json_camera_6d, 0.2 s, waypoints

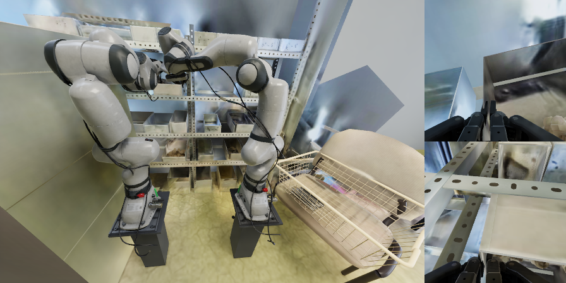R -214 -394 964, 3 35 94, -99 13 -2, 7. L -407 -448 1045, -10 -7 99, 97 21 11, 7. Camera 516, 5 -87 -50
{"right": {"position": [-0.214, -0.394, 0.964], "rotation": [0.132, 0.927, -0.352, -0.991, 0.132, -0.021], "gripper": 0.007}, "left": {"position": [-0.407, -0.448, 1.045], "rotation": [0.220, -0.975, -0.046, 0.971, 0.214, 0.109], "gripper": 0.007}}

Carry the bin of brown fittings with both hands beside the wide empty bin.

{"right": {"position": [-0.214, -0.395, 0.963], "rotation": [0.126, 0.919, -0.373, -0.991, 0.129, -0.017], "gripper": 0.000}, "left": {"position": [-0.406, -0.450, 1.043], "rotation": [0.215, -0.976, -0.025, 0.972, 0.212, 0.100], "gripper": 0.000}}
